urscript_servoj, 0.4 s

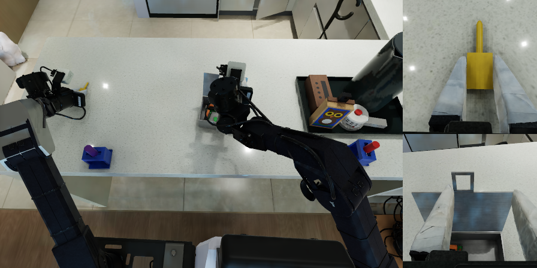R joints 45 138 -104 -14 -51 15, 498 4 180, 96 -10 -27, -11 -99 0, 51. L joints 29 145 -99 -4 -31 28, 546 534 13, 76 -15 -64, -20 -98 -1, 21. Camera 72 74 691, 43 2 -90, 4 -100 0
servoj([0.7871, 2.4020, -1.8078, -0.2491, -0.8847, 0.2682]) # right
rq_move(124) # right
servoj([0.5106, 2.5301, -1.7244, -0.0642, -0.5473, 0.4812]) # left
rq_move(200) # left

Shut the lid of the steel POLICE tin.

servoj([0.8012, 2.4549, -1.8607, -0.2869, -0.8982, 0.2407]) # right
rq_move(126) # right
rq_move(255) # left
